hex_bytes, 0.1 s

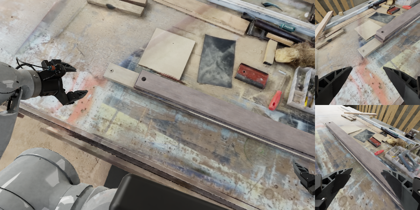R 435 669 65, -22 68 70, 93 -8 37, 79. L -261 690 319, 48 78 41, 49 15 -86, 79. Camera 835, 0 95 32, 100 0 0

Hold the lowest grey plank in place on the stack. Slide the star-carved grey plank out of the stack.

81F7EA83C84F7D47B800081E7FE8437D67B786A000
